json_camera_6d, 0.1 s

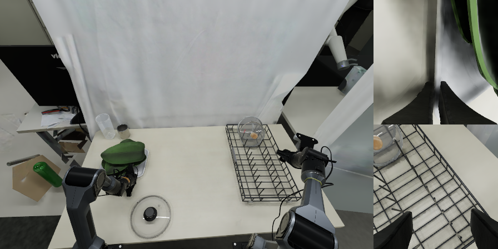R 466 160 754, 26 23 94, 86 39 -34, 62. L -292 293 958, 5 6 100, 5 -100 6, 6. Camera 913, 3 -70 -72
{"right": {"position": [0.466, 0.160, 0.754], "rotation": [0.442, -0.892, 0.092, 0.857, 0.390, -0.335], "gripper": 0.062}, "left": {"position": [-0.292, 0.293, 0.958], "rotation": [-0.998, -0.048, 0.049, 0.051, -0.997, 0.060], "gripper": 0.006}}

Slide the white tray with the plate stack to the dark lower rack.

{"right": {"position": [0.466, 0.160, 0.754], "rotation": [0.442, -0.892, 0.092, 0.857, 0.389, -0.336], "gripper": 0.062}, "left": {"position": [-0.251, 0.286, 0.962], "rotation": [-0.981, -0.155, 0.115, 0.160, -0.987, 0.032], "gripper": 0.000}}
